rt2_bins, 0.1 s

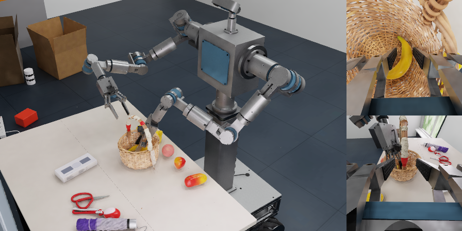R 536 -149 198, 0 87 -50, 100 0 0, 54. L 508 -62 42, 25 -40 -88, -52 -82 23, 42. Camera 1204 1305 1275, -46 -69 -56, -83 56 0

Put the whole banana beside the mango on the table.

0 128 128 128 128 128 128 105 129 126 125 128 128 128 149
